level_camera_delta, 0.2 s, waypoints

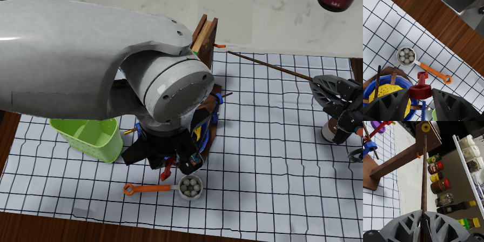R 257 532 325, -54 35 77, 22 -82 53, 5. L -22 555 185, 0 100 -8, -84 -4 -53, 24. Camera 806, 0 91 42, 100 0 0

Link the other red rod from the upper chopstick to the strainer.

R500500500500500500495 L527520498500502499476
